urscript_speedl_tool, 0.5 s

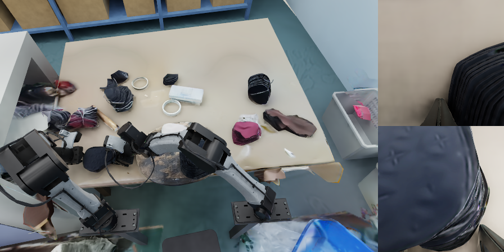R -326 848 403, -79 62 3, 4 0 100, 62. L -459 847 396, 27 90 34, 96 -28 -2, 0. Camera 861, -1 84 54, 100 2 0

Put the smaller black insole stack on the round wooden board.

speedl(in_tool([0.030, -0.020, 0.001, 0.04, 0.06, -0.04]), a=5) # right
rq_move(96) # right
speedl(in_tool([0.002, 0.038, 0.010, -0.15, 0.03, 0.01]), a=5) # left
rq_move(255) # left
